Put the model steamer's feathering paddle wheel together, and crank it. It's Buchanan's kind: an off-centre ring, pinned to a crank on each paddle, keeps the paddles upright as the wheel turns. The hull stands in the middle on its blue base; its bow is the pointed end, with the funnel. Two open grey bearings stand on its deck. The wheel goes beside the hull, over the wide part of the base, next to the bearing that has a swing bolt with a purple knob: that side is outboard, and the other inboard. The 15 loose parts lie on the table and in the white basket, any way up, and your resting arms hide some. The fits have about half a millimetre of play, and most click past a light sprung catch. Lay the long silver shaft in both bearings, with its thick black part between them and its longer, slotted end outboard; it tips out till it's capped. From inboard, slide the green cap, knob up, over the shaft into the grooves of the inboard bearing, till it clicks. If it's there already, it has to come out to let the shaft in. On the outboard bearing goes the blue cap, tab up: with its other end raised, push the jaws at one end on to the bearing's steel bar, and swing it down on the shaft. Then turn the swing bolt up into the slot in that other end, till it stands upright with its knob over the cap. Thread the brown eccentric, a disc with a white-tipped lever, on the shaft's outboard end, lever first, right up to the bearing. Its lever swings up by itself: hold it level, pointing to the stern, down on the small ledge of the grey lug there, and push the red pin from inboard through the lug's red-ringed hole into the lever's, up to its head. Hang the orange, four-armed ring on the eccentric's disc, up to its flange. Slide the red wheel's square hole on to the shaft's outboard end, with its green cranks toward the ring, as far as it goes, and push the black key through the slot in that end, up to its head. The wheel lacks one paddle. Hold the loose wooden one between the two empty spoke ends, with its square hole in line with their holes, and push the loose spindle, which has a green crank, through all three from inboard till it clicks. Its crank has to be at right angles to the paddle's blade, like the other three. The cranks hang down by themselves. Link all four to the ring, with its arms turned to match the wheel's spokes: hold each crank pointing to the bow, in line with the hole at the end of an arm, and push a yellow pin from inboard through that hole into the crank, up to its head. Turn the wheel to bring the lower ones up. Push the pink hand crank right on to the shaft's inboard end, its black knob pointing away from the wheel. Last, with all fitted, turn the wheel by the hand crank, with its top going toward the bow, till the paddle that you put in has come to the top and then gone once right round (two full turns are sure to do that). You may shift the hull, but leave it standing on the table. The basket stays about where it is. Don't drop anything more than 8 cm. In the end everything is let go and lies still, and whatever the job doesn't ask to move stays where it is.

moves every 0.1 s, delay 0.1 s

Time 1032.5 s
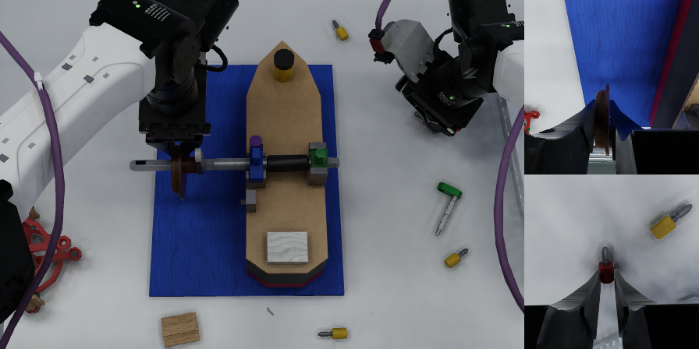C568 R560718359477595522559495581014 L476697341499598518600501500013

L508482504519497499500
L508481503518497499500
L509480502518497498500
L510479501518497498500
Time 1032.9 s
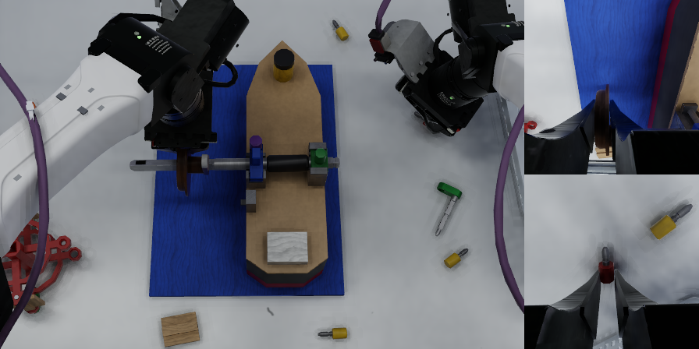C568 R560718359477595522559495581014 L478695342499594534600502499013

L509479499518497498500
L509478498517497498500
L510479497516497497500
L512478496516498496500
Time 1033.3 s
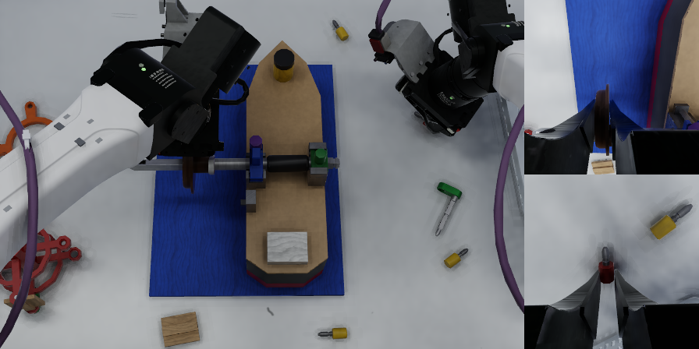C568 R560718359477595522559495581014 L480693342497588547600504500013

L513479495514498495500
L514480494513499495500
L515481494510499494500
L515481494508500493500
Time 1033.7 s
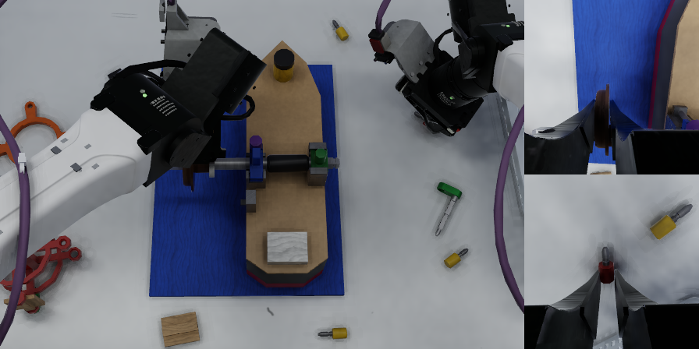C568 R560718359477595522559495581014 L480692342494582557600506502013

L515482494505501493500
L515483493504501492500
L515483494504501492500
L515483494504501492500
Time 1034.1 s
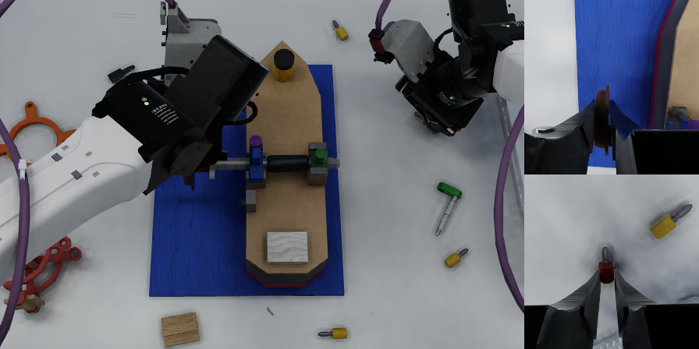C568 R560718359477595522559495581014 L480691342493580559600506502013

L515483494503501492500
L515483494503501492500
L515483493503501492500
L515483493503501492500
L515483493503501492500
L515483494503501492500
L515483493503501492500
L514484494503501492500
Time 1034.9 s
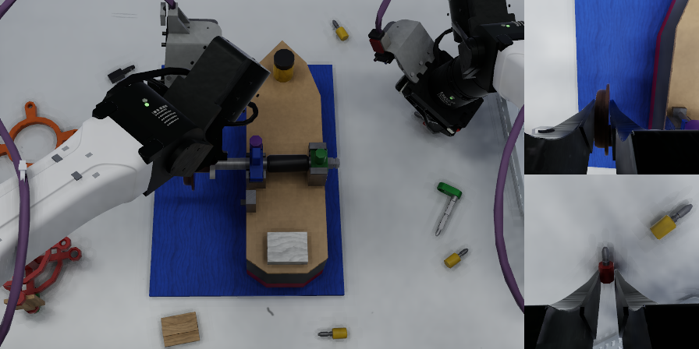C568 R560718359477595522559495581014 L480691342493580560600506503013

L514484494503501492500
L514484494503501492500
L514484494502502492500
L514484494502502493500
L514484494502502493500
L514484494502502493500
L514484494502502492500
L514484494502502492500
L513485495502502493500
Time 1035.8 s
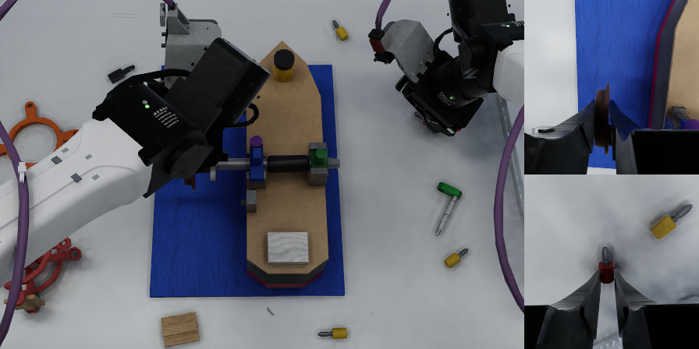C568 R560718359477595522559495581014 L480691342494580560600506503013

L511487496502501494500
L506492499501500496500
L504493499501500496500
L504493499501500497500
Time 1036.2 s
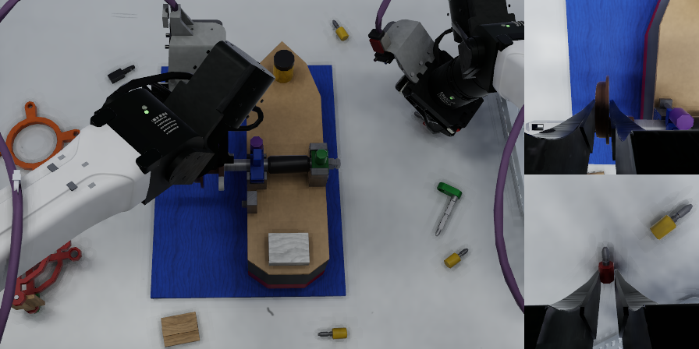C568 R560718359477595522559495581014 L483689340497579561600502502013

L503493499501500497500
L503493500
L503493500
L503493500
L503493500
L503493500
L503493500
L503494500
L503494500
L503494500
L503494500
L502494500
L502494500
L501495500
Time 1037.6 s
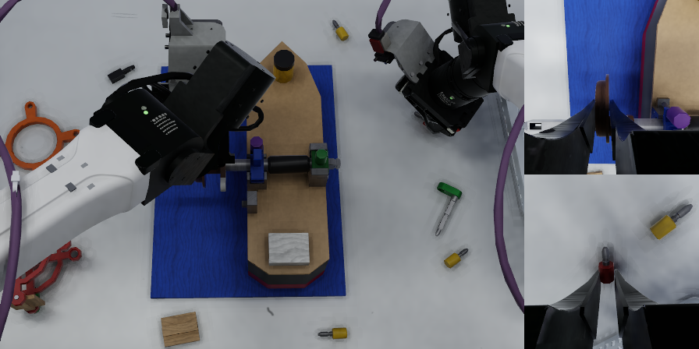C568 R560718359477595522559495581014 L483688340499579561600500502013

L499498502
L498500503
L498500503
L502500501
